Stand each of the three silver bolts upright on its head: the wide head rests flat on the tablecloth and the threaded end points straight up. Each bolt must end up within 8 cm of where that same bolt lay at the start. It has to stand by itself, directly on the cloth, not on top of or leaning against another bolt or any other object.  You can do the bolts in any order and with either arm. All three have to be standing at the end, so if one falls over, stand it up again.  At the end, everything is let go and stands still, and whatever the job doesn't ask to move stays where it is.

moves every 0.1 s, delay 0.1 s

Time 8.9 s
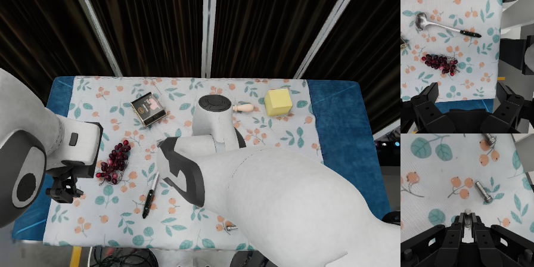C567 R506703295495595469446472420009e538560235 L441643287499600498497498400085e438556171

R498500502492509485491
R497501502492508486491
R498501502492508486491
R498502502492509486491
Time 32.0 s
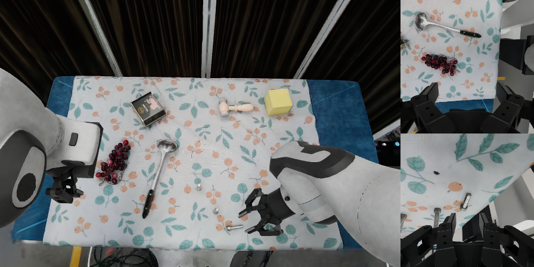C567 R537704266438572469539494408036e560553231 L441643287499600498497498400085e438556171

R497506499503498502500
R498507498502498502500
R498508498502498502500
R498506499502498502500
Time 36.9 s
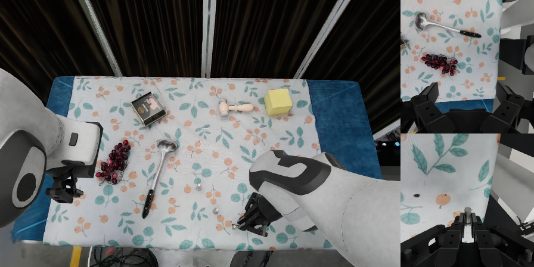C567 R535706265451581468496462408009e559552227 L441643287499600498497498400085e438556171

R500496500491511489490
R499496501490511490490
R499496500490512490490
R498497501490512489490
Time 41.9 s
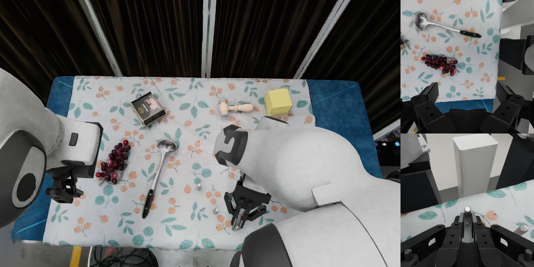C567 R532710265476565428405500532010e540566248 L441643287499600498497498400085e438556171

R500500500500500500525
R500500500500500500516
R500500500500500500507
hold
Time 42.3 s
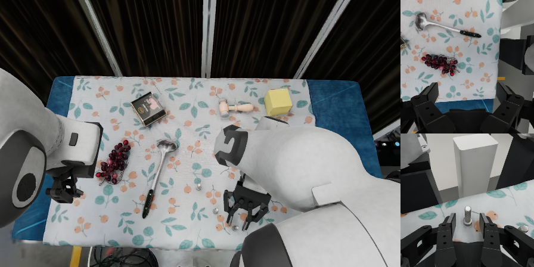C567 R532710265476565428405500532036e540566247 L441643287499600498497498400085e438556171

hold
R502488506
R504475512
R505457516
R506451514
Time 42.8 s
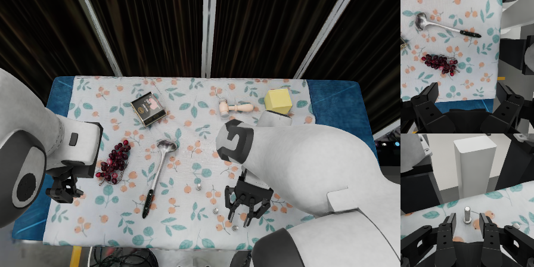C567 R533703268476565428405500532036e543563245 L441643287499600498497498400085e438556171

R504450508
R502450504
R501471501
R501491500
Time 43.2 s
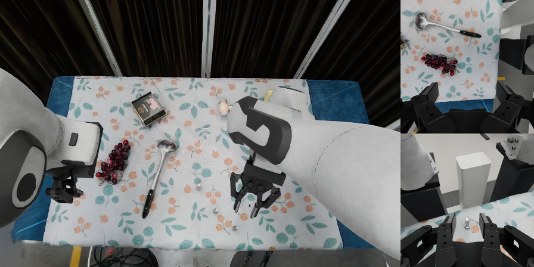C567 R535683272475566429405500532036e552556235 L441643287499600498497498400085e438556171

R500507498
R499504499
R498499501
hold
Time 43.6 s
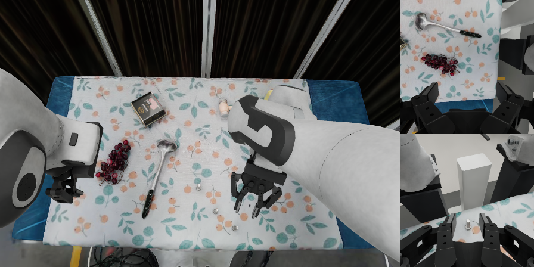C567 R535683272476565428405500532036e553555234 L441643287499600498497498400085e438556171

hold
hold
hold
hold
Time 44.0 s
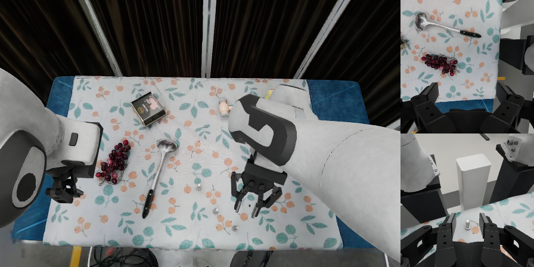C567 R535683272476565428405500532036e553555234 L441643287499600498497498400085e438556171

hold
hold
hold
hold
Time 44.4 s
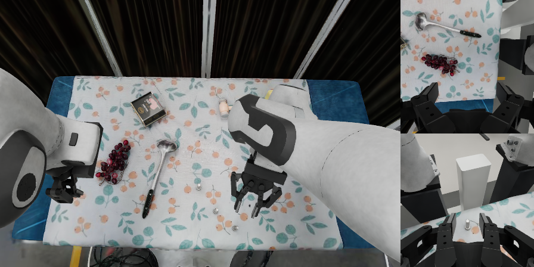C567 R535683272476565428405500532036e553555234 L441643287499600498497498400085e438556171

hold
hold
hold
hold
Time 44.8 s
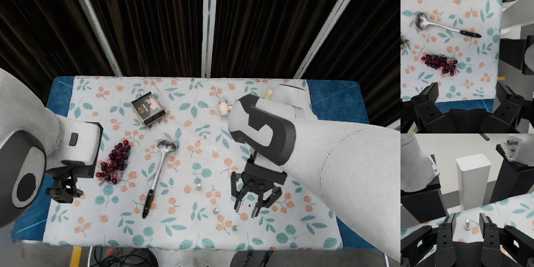C567 R535683272476565428405500532036e553555234 L441643287499600498497498400085e438556171

done
